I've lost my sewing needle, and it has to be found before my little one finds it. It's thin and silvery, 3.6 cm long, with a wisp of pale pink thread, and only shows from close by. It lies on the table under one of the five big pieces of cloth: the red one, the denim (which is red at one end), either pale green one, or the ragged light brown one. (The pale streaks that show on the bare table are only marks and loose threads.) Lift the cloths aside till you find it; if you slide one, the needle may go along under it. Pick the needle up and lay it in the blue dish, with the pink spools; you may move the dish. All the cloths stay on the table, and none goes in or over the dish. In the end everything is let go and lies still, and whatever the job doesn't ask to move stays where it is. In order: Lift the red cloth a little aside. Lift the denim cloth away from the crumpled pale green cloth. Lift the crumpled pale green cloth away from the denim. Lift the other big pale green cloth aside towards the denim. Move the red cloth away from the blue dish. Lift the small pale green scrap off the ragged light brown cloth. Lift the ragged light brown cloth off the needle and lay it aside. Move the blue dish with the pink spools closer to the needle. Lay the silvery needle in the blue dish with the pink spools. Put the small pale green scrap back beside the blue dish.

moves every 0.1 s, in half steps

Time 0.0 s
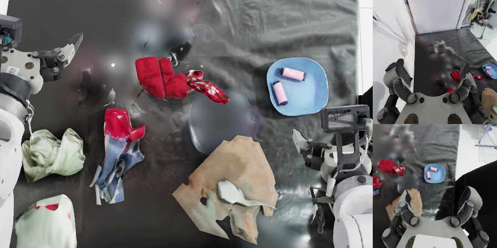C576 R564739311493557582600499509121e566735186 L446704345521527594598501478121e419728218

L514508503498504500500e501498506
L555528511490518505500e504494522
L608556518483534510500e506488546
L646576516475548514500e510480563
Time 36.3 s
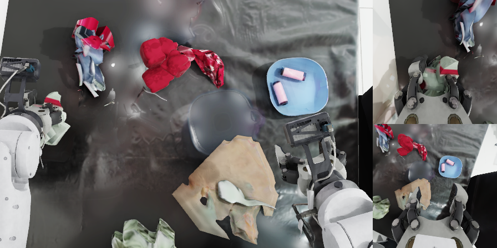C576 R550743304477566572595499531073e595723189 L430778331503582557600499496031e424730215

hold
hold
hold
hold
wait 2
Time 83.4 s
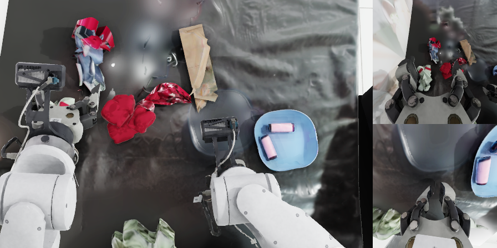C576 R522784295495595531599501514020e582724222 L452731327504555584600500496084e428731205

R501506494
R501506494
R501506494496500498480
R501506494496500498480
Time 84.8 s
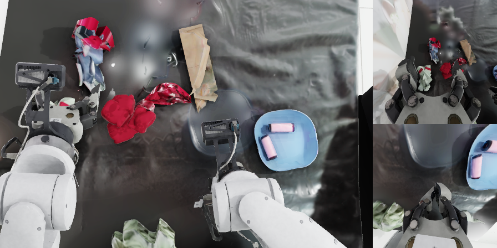C576 R523777294495594533599500514000e585722222 L452731327504555584600500496084e428731205

R501466508510500501500
R501484506
R501494506
R499494506
R501494506
R501494506
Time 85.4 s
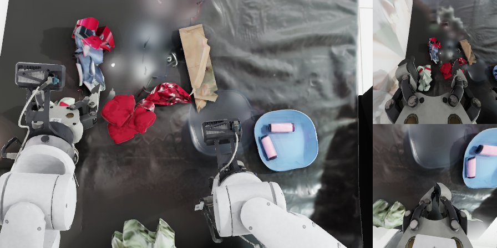C576 R523775294495593536599500514000e586722222 L452731327504555584600500496084e428731205

R498494504
hold
hold
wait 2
R523494510
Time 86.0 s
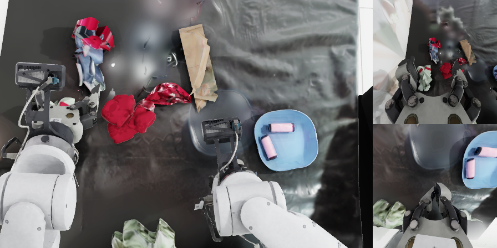C576 R523774295495593536599500514000e586721222 L452731327504555584600500496084e428731205

R546486522
R572488537
R582490542
R593498543
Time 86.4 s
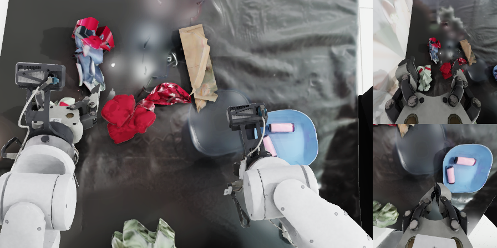C576 R536772301494593536599501515000e592718220 L452731327504555584600500496084e428731205

R595500543
R584508538
R574514533
R550530521e518486500
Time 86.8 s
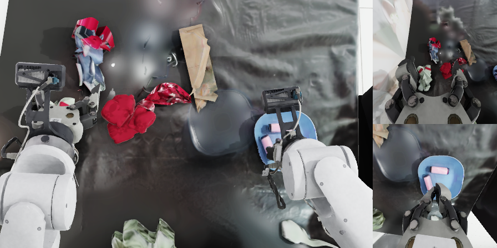C576 R550774309494593537599501514000e596716219 L452731327504555584600500496084e428731205

R531542511e510492499
R516542502
R506536497
R499522494
